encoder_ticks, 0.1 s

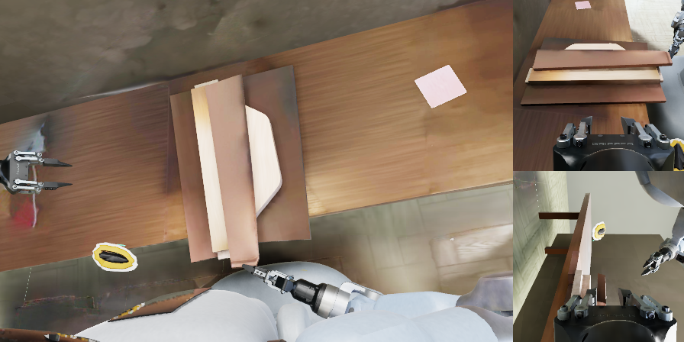R joints -54 38 -63 92 -63 -19 56, 163 -4 78, 51 86 1, -1 0 100, 31. L joints 12 -14 18 -79 -32 -2 87, 422 349 263, 0 -67 -74, -100 -1 0, 44. Camera 108 -228 1021, 29 17 -94, -14 -97 -21
1432,2479,1334,3095,1329,1833,2685,31,2188,1885,2258,1144,1679,2030,3035,44

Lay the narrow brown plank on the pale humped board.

1427,2482,1345,3092,1332,1844,2674,32,2188,1885,2258,1144,1679,2030,3035,44
